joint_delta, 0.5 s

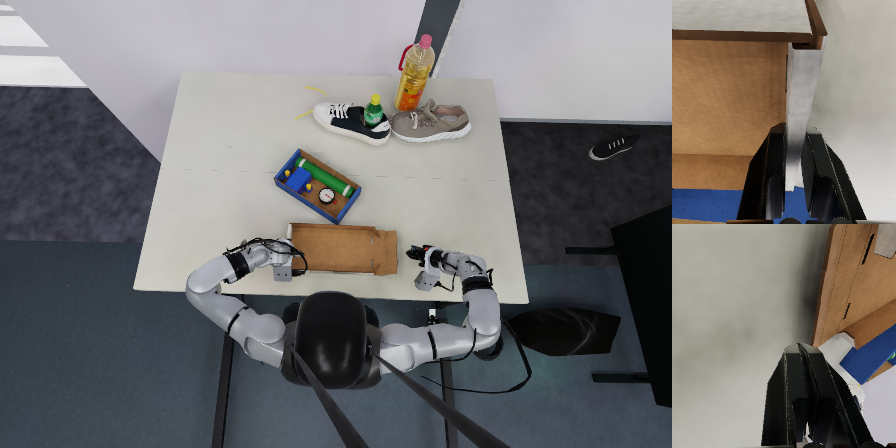R joints -43 -89 54 9 -61 -54 -14, 266 -213 45, 31 51 -80, 1 84 54, 0. L joints -64 72 -75 -21 44 -24 -60, 268 146 22, 34 -1 -94, -2 100 -2, 9. Camera 14 4 1000, 33 0 -95, 6 -100 2

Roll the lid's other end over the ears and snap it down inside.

R500505499516486504478500 L500500500500500500500491
